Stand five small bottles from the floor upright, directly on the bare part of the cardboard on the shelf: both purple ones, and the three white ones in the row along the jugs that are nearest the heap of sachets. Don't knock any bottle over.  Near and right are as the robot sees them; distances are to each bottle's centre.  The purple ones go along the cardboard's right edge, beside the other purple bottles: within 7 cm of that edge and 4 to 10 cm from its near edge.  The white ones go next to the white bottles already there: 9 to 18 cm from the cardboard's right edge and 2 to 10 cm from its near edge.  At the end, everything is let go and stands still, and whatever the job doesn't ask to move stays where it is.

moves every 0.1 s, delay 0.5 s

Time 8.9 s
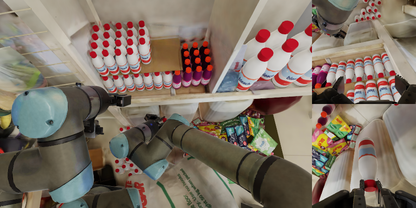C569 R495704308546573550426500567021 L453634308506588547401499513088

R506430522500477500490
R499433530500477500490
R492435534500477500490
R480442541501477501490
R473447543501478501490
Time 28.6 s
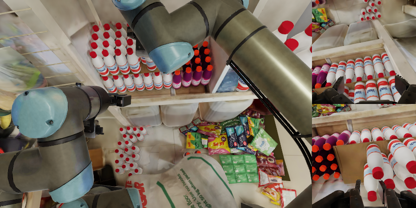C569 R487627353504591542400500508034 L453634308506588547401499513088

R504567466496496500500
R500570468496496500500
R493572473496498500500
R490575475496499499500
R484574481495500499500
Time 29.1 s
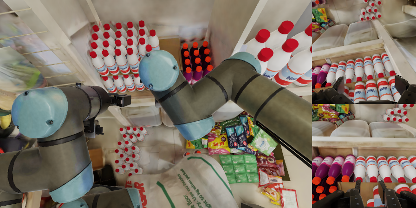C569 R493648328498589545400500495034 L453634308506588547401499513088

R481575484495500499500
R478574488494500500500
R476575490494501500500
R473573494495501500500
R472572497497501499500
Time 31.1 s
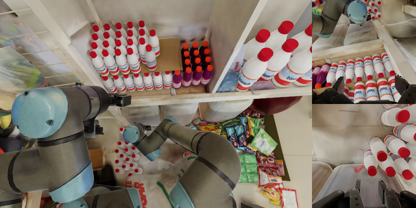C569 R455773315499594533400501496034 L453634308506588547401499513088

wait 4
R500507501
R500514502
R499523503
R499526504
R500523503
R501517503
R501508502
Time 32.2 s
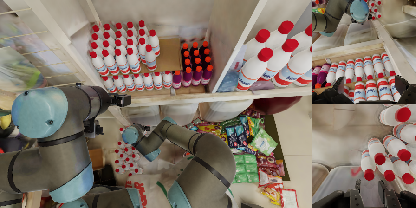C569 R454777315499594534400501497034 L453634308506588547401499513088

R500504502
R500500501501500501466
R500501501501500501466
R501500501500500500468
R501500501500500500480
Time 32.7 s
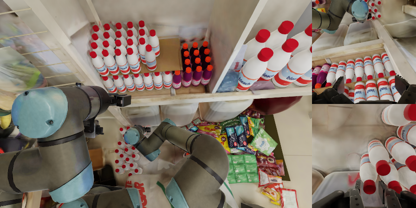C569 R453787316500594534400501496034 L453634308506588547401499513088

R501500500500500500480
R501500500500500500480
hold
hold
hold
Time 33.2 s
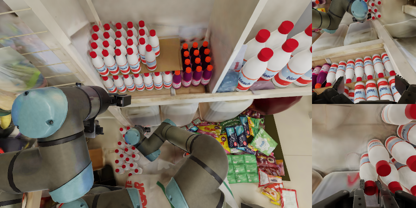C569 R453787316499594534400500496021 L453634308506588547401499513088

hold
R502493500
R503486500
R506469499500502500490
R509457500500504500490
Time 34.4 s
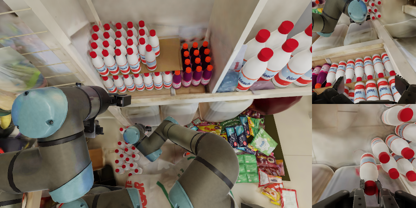C569 R458771315501594534400501501021 L453634308506588547401499513088

R533430492501505500490
R537432492500505500490
R538433492500504500490
R540434494500504500490
R539434494501504501490
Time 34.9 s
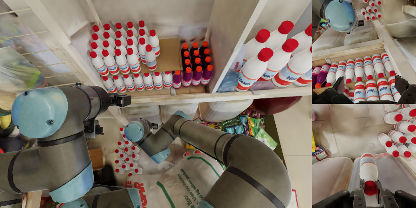C569 R470739311504594534401501511021 L453634308506588547401499513088

R538432499501505501490
R536432501500506500490
R531430508500508500490
R528430511500509500490
R522427518501510501490
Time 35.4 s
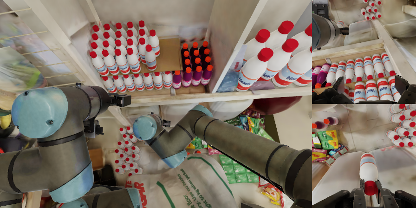C569 R486709308507594533402501518021 L453634308506588547401499513088

R520427521501511500490
R514428527501513500490
R511429531500515500490
R505434539500517501490
R502440545500518501490
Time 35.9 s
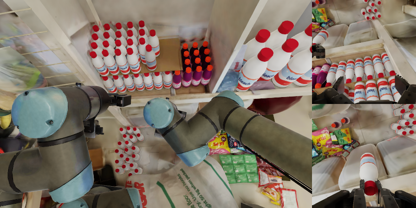C569 R501678310511594532404501529021 L453634308506588547401499513088

R494452555501518500490
R490460561500518500490
R482475566500508500490
R479483568500498500490
R478494554500484500490
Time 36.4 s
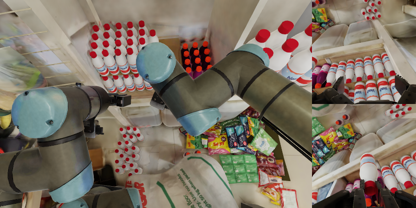C569 R506646323517594529413501550021 L453634308506588547401499513088

R481498540500478500490
R488501521500479500490
R492500515500485500490
R498500506500493500490
R499500503
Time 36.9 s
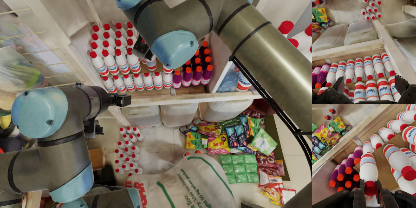C569 R499632351521594527420500560021 L453634308506588547401499513088

hold
R501498501
R501498501
R501498501
R501498501
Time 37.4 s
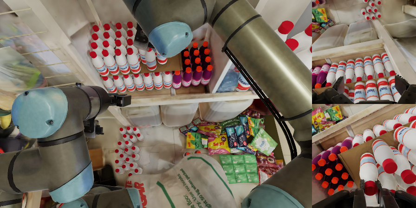C569 R494632360514594531408501539021 L453634308506588547401499513088

R501499501
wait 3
R498501501
R495502502
R491504502
R490505501
R493506501
R496505501
R498503500
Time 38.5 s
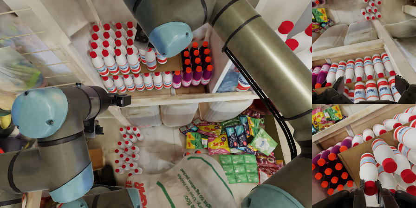C569 R494632360514594531408500539021 L453634308506588547401499513088

R498502499
hold
hold
hold
hold
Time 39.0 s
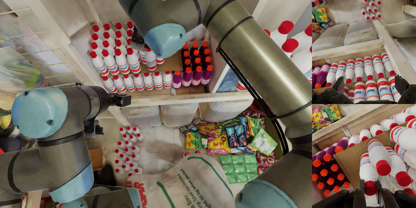C569 R491634361514594531408500539021 L453634308506588547401499513088

R500500500500500500514
R500500500500500500513
R500500500500500500513
R500500500500500500506
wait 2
R500493499
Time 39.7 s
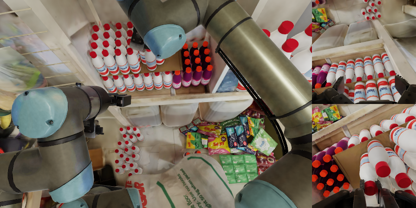C569 R491634361514594531408500539025 L453634308506588547401499513088

R500486498
R498479486500495500500
R497478474500490500500
R494486457500476500500
R492494451500467501500
R493511448498459500500
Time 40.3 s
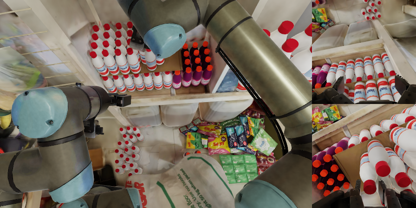C569 R491633361514594531408500539034 L453634308506588547401499513088

R495517453498460500500
R501531456496459499512
R505537459495460499512
R510547462494460498511
R512552463494460497500
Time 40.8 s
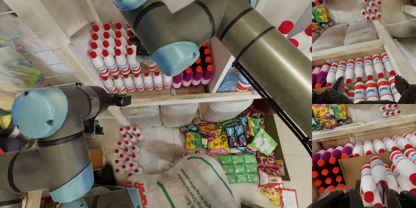C569 R488628346503594534400500509034 L453634308506588547401499513088

R515558465494460495500
R517560466494460494500
R518563468496460494500
R520563469496460494500
R520565470498460494500
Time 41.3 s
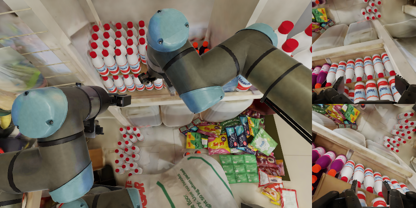C569 R489645326486597522415500447046 L453634308506588547401499513088

R521566472498461494500
R521569474499461495500
R521569475500460496500
R521569477500460498500
R521569477500460499500
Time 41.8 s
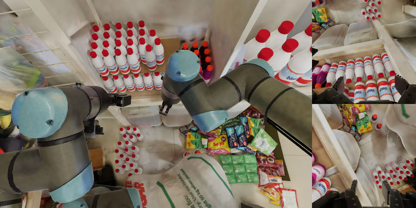C569 R497673311487599505465500406046 L453634308506588547401499513088

R521569479499461501500
R520570478498460503500
R520569478496461505500
R520570476494461506500
R519568475491462507500
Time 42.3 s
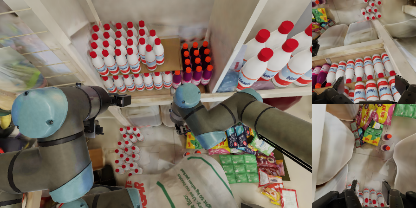C569 R506704299492600498528500404046 L453634308506588547401499513088

R519569474489461507500
R518567474486462506500
R519567474485462505500
R517560476484466503500
R516554477485469502500
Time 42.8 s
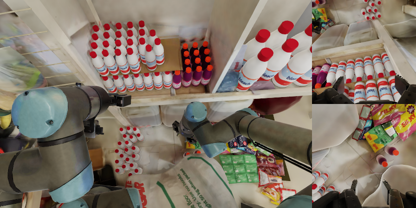C569 R515736289490599487579500439046 L453634308506588547401499513088

R511539484488478501500
R508529487491484500500
R504514494496493500500
R502506497499497500500
hold
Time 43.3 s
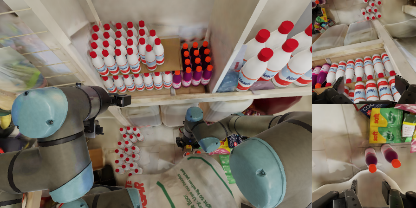C569 R523766277498592461600499493046 L453634308506588547401499513088

hold
hold
hold
R499506500
R499513499
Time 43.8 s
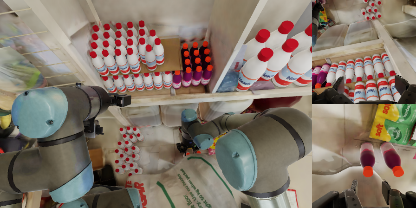C569 R526775273505588452599500511046 L453634308506588547401499513088

R499522498
R499526498
R499523499
R499519499
R499510499499500500460
R499506499499500500460
R500501499500499500460
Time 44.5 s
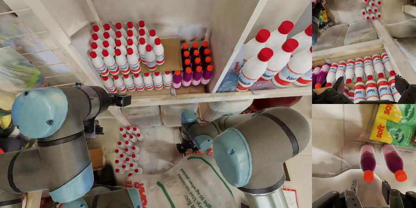C569 R526780273505588453599500511046 L453634308506588547401499513088

R501501499500499500473
R501501499500500499478
R500501499500500499479
R500501499500500499479
hold
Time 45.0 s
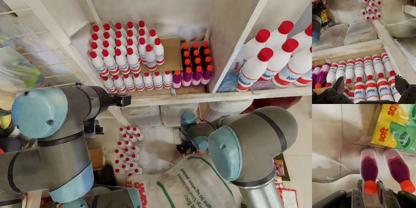C569 R525786272505588452599500511025 L453634308506588547401499513088

hold
hold
R501494500500502500490
R501487500500504500490
R503472502500514500490
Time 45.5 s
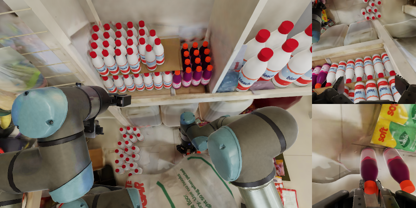C569 R526786272506588452599500512022 L453634308506588547401499513088

R504463505500521500490
R506453508500532500490
R507450510500536501490
R508448512500541500490
R508448513500541500490
R507449515500541500490
R507448516501541500490
R507447519501541500490
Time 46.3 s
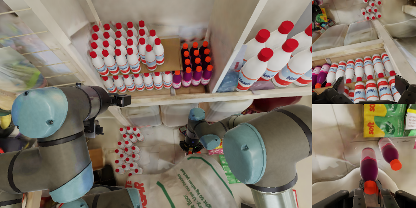C569 R527771274492588453598500482022 L453634308506588547401499513088

R507445520500541500490
R507443525500540500490
R506441527500541500490
R505437533500540500490
R504435535500540501490
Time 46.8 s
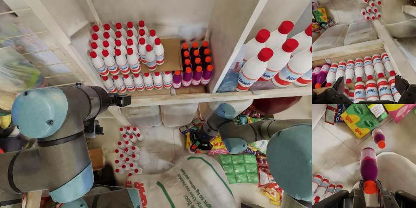C569 R530748280465588468567500426022 L453634308506588547401499513088

R501433537500538500490
R499434535500537500490
R493432533501537500490
R491431531501537500490
R485429526501538500490
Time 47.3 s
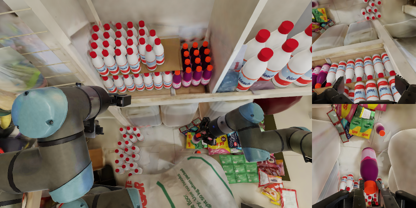C569 R533718294452588498503499400022 L453634308506588547401499513088

R483430523500538500490
R478431518500540500490
R477432517500540500490
R475434517500541500490
R474436519501540500490
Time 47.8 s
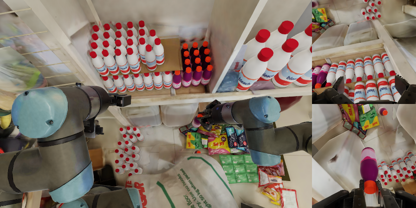C569 R531691307459588524451500413022 L453634308506588547401499513088

R474442524501541500490
R475447528501540500490
R477454536500541501490
R479459540500540500490
R483468550500541500490
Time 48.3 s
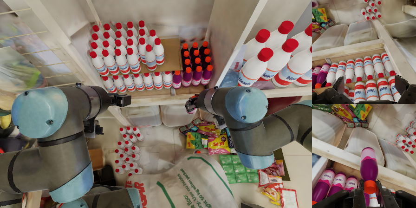C569 R521660316481588543409500460022 L453634308506588547401499513088

R486474556500540500490
R488482564500536500490
R489486567500531500490
R492495561500519500490
R492499552500509500490
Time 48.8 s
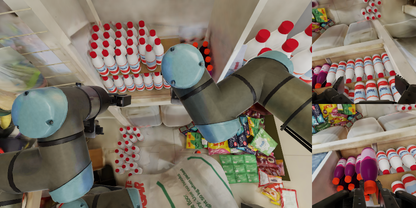C569 R510638331511588546403500523022 L453634308506588547401499513088

R493502535500499500490
R494501526500495500490
R498502512500496500490
R500501506
hold
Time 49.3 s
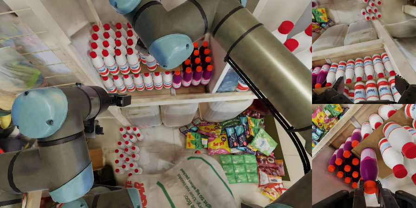C569 R505630359531588536424500565022 L453634308506588547401499513088

hold
hold
hold
R499501503
R496502505
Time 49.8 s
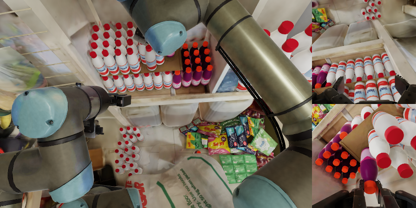C569 R503631367530588537422500562022 L453634308506588547401499513088

R494505506
R494506505
R496507503
R497505501
R498503500
R498502500
R498501500
R499501499
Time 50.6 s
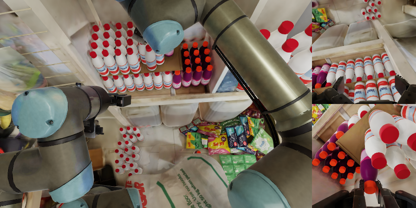C569 R501633370530588537422500562022 L453634308506588547401499513088

R499501499
R499501499
R499501499
R499501499
R499501499500499500514
R499501499500499500513
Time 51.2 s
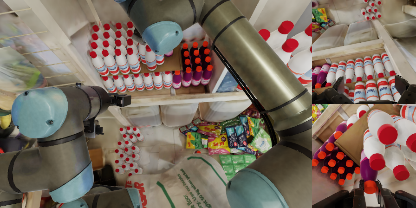C569 R501633370530588537422500562022 L453634308506588547401499513088

R499501499500500500513
R499500499500500500505
hold
hold
R498499499
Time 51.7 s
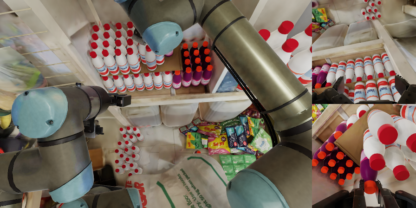C569 R501633370530588538422500562026 L453634308506588547401499513088

R498499499
hold
hold
hold
hold
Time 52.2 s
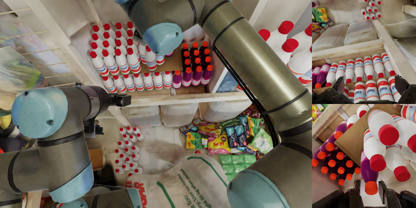C569 R501634370530588538422500562034 L453634308506588547401499513088

hold
R500493499
R500486498
R503482486501496499500
R507483473503493497500
R514495456508483495500
R512500467507485496500
R517514458509479495500
R519522455510474496500
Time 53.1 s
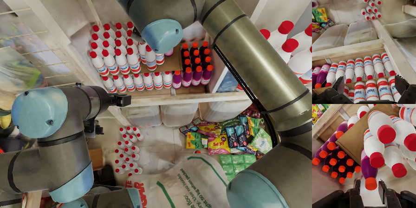C569 R501630369530588538421500562034 L453634308506588547401499513088

R525537440512465496500
R522544448508464499512
R522550452505464499512
R520555457503465500511
R520558458502465500500
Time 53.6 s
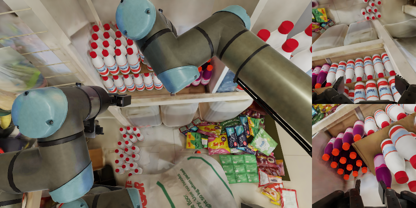C569 R506631353524581554409500540034 L453634308506588547401499513088

R519560462500465500500
R518561463500465500500
R517563465499466500500
R517566466499466500500
R517567469499466499500
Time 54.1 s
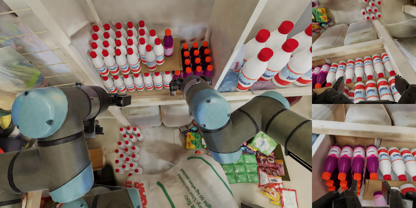C569 R516653329490574566401500484046 L453634308506588547401499513088

R517568470499465499500
R517568471499466499500
R517569472499466499500
R516570473499466499500
R516570474500466498500
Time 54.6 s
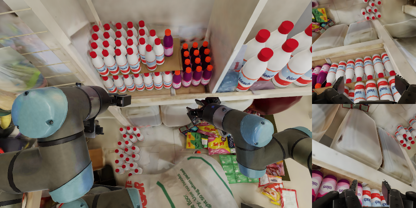C569 R523682313456575550425500434046 L453634308506588547401499513088

R515570475500466498500
R515569475500466498500
R514569474500466499500
R514569473500466499500
R513570472500467499500
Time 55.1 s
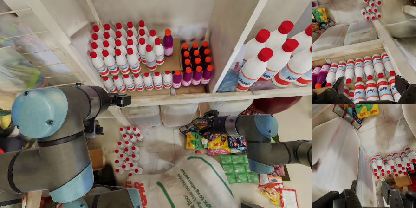C569 R530714300438576519470500404046 L453634308506588547401499513088

R513570472501467498500
R511565473501469498500
R511559476501471499500
R508543482500479499500
R506531487500485500500
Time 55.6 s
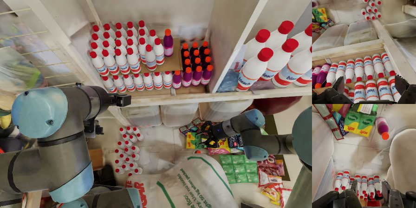C569 R537746288439578485525500403046 L453634308506588547401499513088

R502514493500493500500
R501506497
hold
hold
R498507498
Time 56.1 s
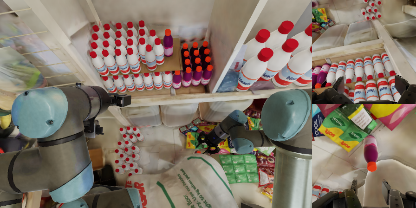C569 R542772277453579461563500423046 L453634308506588547401499513088

R497514497
R496522496
R497525496
R497523497
R498518499
R499509500500500500460
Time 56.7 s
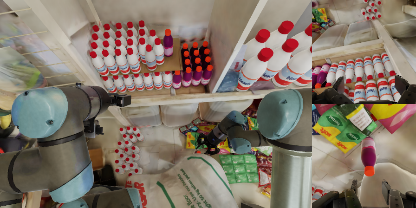C569 R542776276455579459567500426046 L453634308506588547401499513088

R500504500500500500460
R500501500500500500460
R500501500500500500473
R500501500500500500479
R500501500500500500480
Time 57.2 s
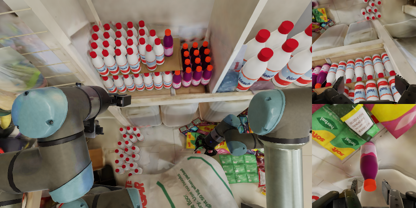C569 R541785275455579459567500426045 L453634308506588547401499513088

R500493501500501500480
R500486501
R500468505500505499490
R501457508500508500490
R501440513500513500490
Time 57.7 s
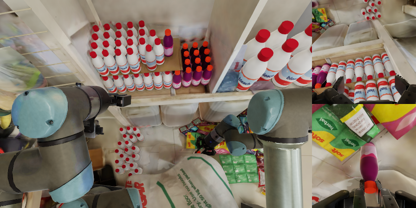C569 R541786275455579459567500425021 L453634308506588547401499513088

R501433516500515500490
R499426519501518500490
R498426520501519500490
R496425521500519500490
R495425522500520500490
R492426522500520500490
